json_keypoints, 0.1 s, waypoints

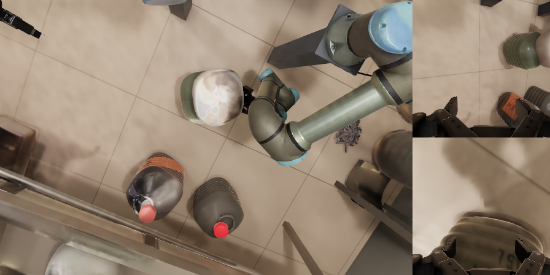R -295 -169 121, 3 60 -80, -83 -43 -35, 88. L -402 621 637, -18 -41 -89, 1 -91 42, 87. Camera -314 85 1531, -18 -14 -97, 43 -90 5
{"right": {"points": [-298.3, -240.9, 216.9, -250.3, -146.2, 139.3, -340.0, -192.3, 102.0]}, "left": {"points": [-380.4, 670.2, 744.4, -401.4, 572.4, 659.3, -402.1, 669.8, 614.8]}}

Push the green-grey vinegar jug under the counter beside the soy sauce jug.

{"right": {"points": [-295.5, -237.1, 218.9, -247.7, -142.2, 141.4, -337.4, -188.4, 104.1]}, "left": {"points": [-380.0, 669.4, 744.8, -401.7, 572.2, 659.1, -401.9, 669.8, 615.2]}}
